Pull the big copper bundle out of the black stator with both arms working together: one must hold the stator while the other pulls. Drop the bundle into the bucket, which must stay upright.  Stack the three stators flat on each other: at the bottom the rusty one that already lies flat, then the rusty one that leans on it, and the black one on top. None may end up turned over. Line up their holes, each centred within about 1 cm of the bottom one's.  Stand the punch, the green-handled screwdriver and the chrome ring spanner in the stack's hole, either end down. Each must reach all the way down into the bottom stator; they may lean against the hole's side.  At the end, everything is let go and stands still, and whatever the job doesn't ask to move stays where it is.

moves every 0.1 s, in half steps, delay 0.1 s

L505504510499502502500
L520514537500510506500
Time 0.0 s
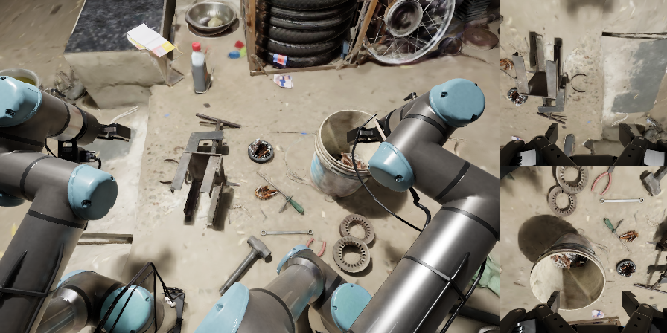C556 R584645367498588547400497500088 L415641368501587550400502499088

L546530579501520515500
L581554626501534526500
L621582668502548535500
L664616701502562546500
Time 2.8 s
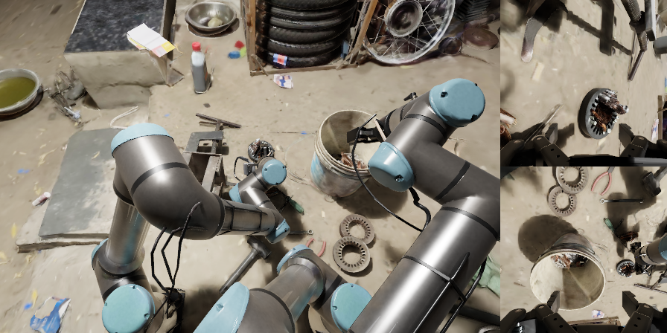C556 R584645367498588547400497500088 L520735416494574567493433574088

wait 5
R500500506
R496502522496502505500
R489508547490504511500
R482514579482506519500
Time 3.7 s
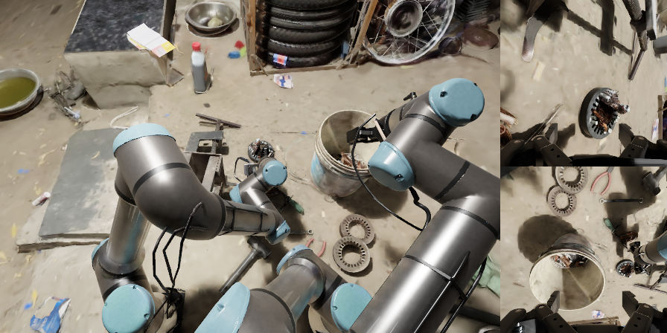C556 R583646368497588547400496500088 L520735416494574567494433574088

R467528613476508523500
R446546646469510527500
R418570676462512527500
R386598699457514525500
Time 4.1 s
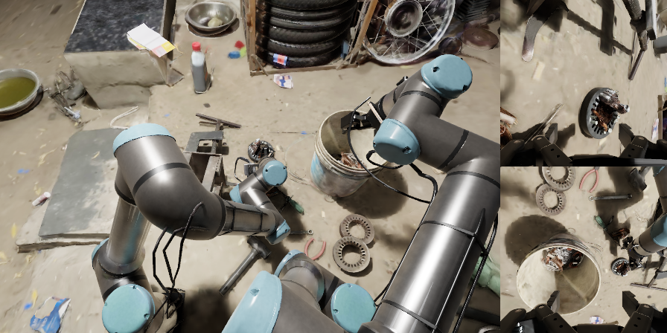C556 R580649380490592539401487504088 L520735416494574567494433574088

R401584659465510519500
R373608666463512514500
R344632664460512509500
R367610628468510505500
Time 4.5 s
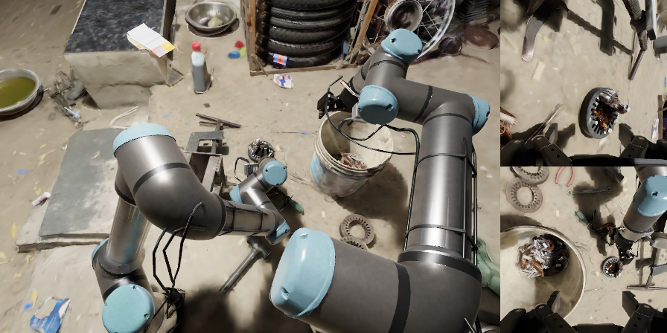C556 R567659401483596524403480512088 L520735416494574567494433574088

R337634630465510502500
R317652620465510498500
R349624591474508497500
R335638584472508494500
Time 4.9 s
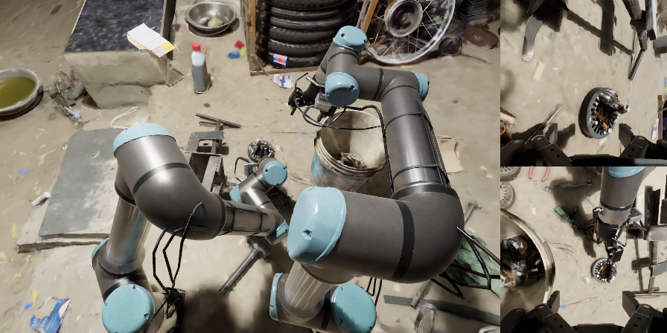C556 R549675417482598510404480519088 L520735416494574567494433574088

R334638569475508493500
R341634556477508492500
R367612543481506493500
R409578526489504496500
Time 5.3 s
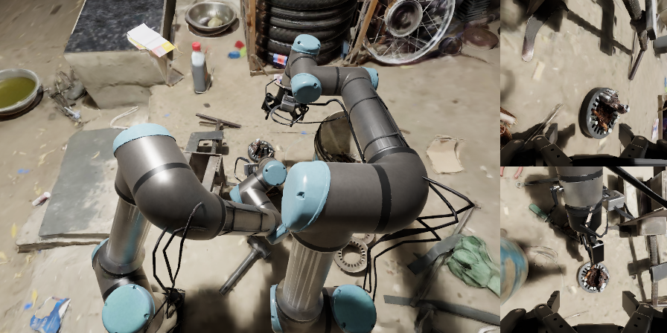C556 R529691426485599500404485524088 L520735416494574567494433574088

R445548516492502497500
R471524509
R485512505
R492506504
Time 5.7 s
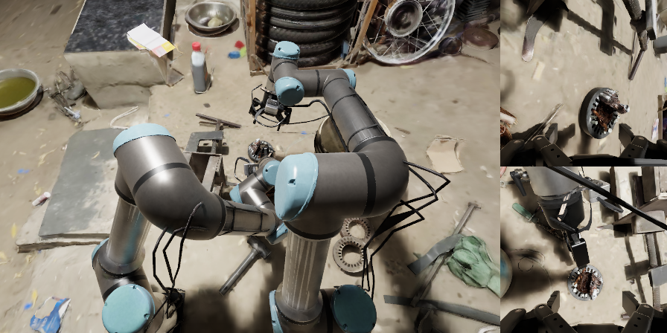C556 R521698428486599497404487526088 L520735416494574567494433574088

R496504500
R497502501
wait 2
R492536516495502496500
R474618546484506490500
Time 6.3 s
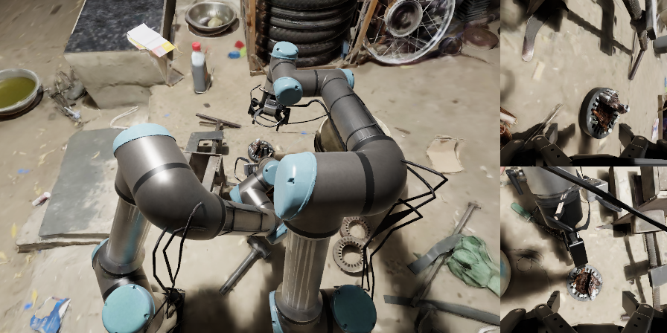C556 R520699429486599496404488526088 L520735416494574567494433574088

R455704569475510482500
R458686563478508483500
R458686555478508483500
R470630536485506488500
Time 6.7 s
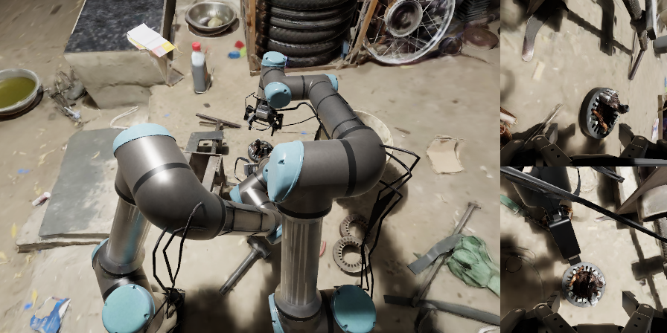C556 R516716435491599488405495530088 L520735416494574567494433574088

R482584521492504493500
R490548511495502496500
R496524505
R499512504
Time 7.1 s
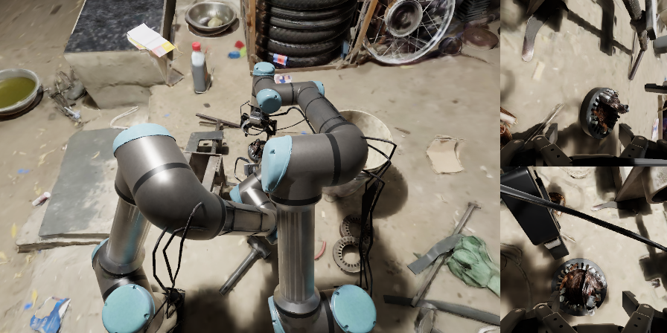C556 R514728438495599484405500531088 L520735416494574567494433574088

R499504502
hold
hold
hold
R499506502500502500468 L499508508500500500460
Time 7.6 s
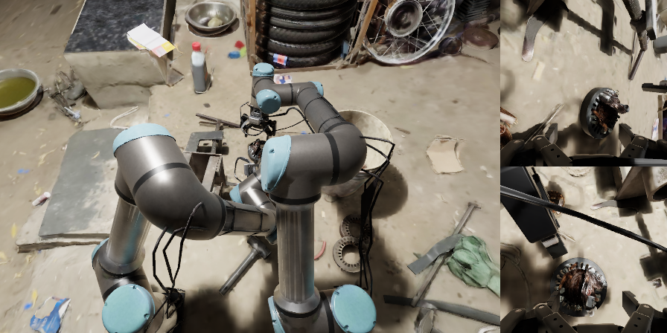C556 R513729438495599484405501532088 L520735416494574567494433574088

R497510501500504500468 L498516516500500500460
R497514501500506500468 L497524525500500500460
R497516503500506500490 L497532531
R496518500500506500481 L496534533500500500460
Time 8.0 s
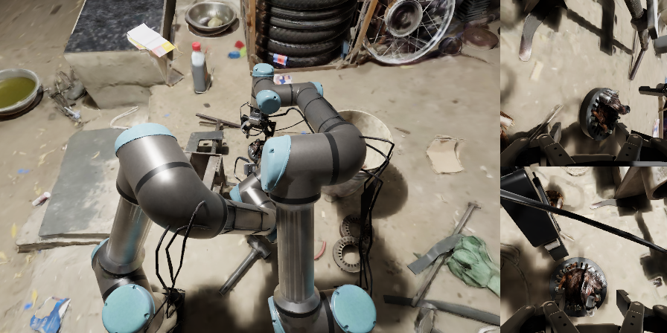C556 R513730439495599484406501533067 L520736418494574567494433574072

R496518500500506500500 L496532533500500500460
R496518500500506500500 L495530530500500500475
R497516501500506500500 L496528528500500500476
R498514499 L497526526500500500480
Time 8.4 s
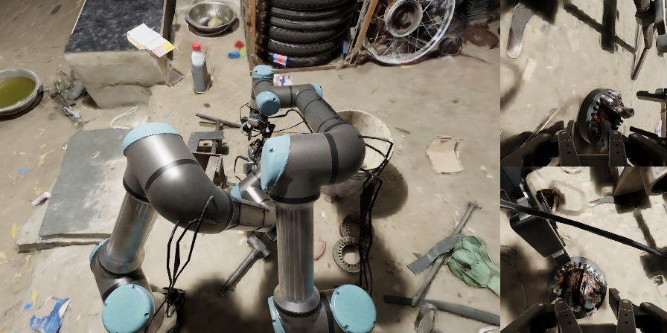C556 R513732439495599484406501535055 L520740421494574567494433574044

R498514499500506500500 L498524523500500500491
R498510499 L498520518
R499514497 L500514513
R499516497 L499510508
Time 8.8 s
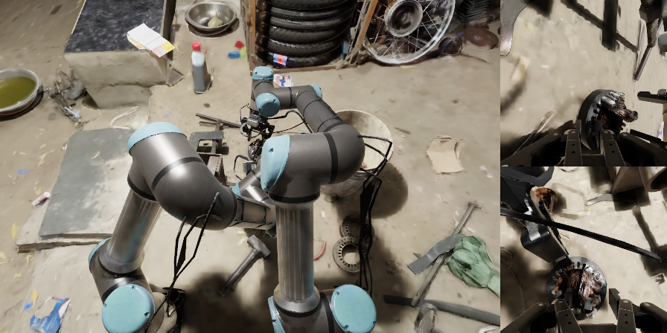C556 R513733439495599484407501537055 L519742424494574567494433574024

R499518497 L500506504
R497520497 L501504503
R497518497
R498518495
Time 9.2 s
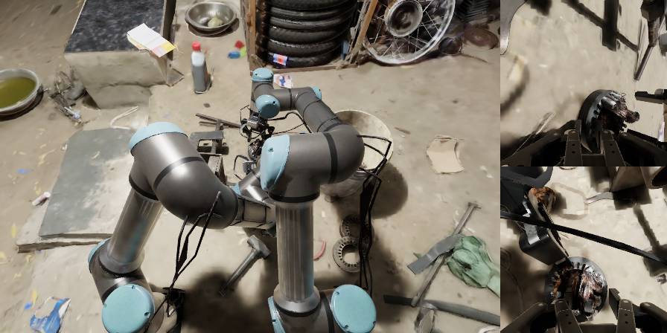C556 R513735439494599484407501538055 L519743425494574567494433574024

R500516496
R500516496
R499514497
R499514497
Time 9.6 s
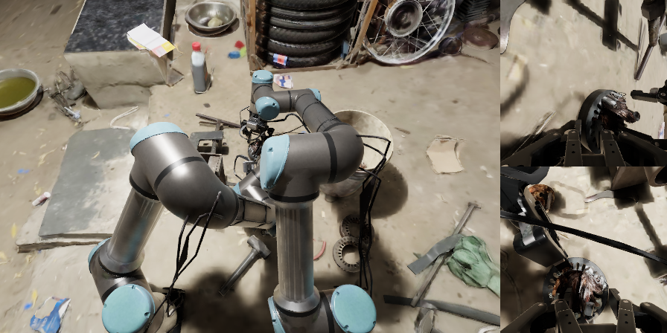C556 R512737439494599484407501538055 L519744425494574567494433574024

R499512497
R499512497
R499510497
R499510497
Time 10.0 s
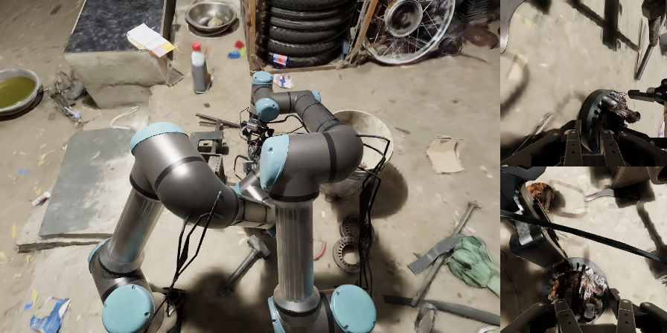C556 R512738438494599484407501538055 L519744425494574567494433574024

R499510497
R499510497
R499512497
R499512497
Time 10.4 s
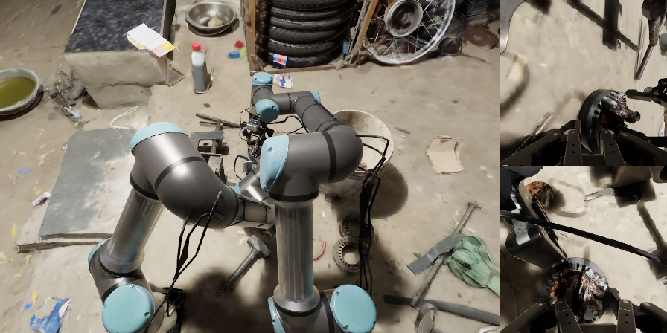C556 R512739438494599484407501538055 L519744425494574567494433574024

R499512497
R499510497
R499508497
R499506497
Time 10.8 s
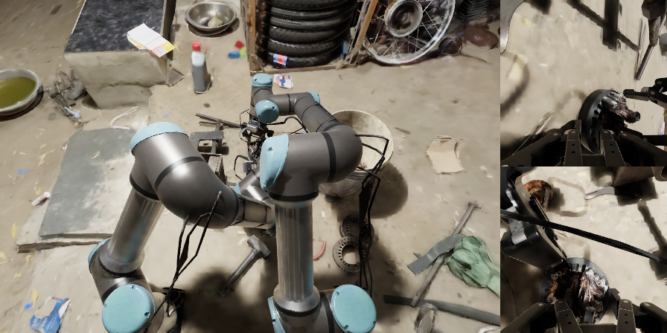C556 R512740438494599484407501538055 L519744425494574567494433574024

R499504497
hold
hold
hold
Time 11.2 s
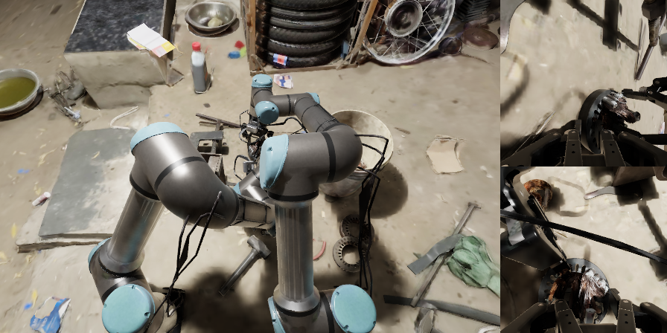C556 R512740438494599484407501538055 L519744425494574567494433574024

L500500500500500500476
L500500500500500500476
L500500500500500500476
hold
